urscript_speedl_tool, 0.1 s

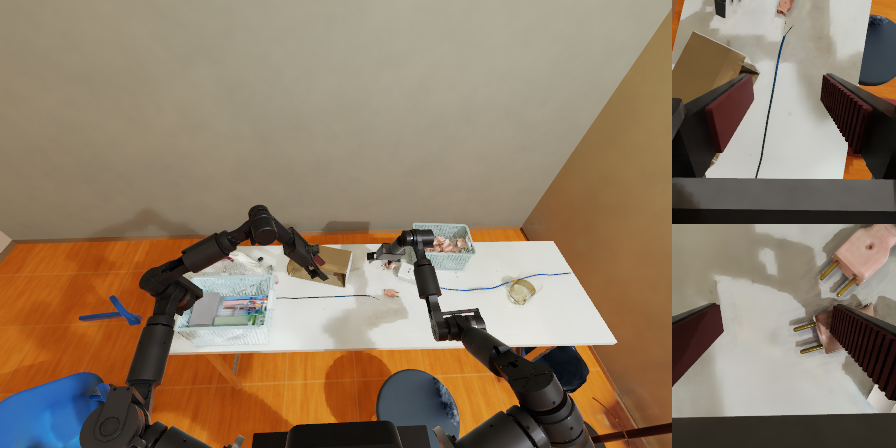R 202 1171 812, -13 92 36, 99 14 2, 82. L -44 924 604, 46 88 8, 21 -2 -98, 56. Camera 1198, 0 75 67, 100 0 0

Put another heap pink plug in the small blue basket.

speedl(in_tool([-0.006, -0.003, -0.036, 0.00, -0.02, 0.01]), a=5) # right
rq_move(11) # right
speedl(in_tool([0.000, 0.000, 0.000, 0.00, 0.00, 0.00]), a=5) # left
rq_move(81) # left
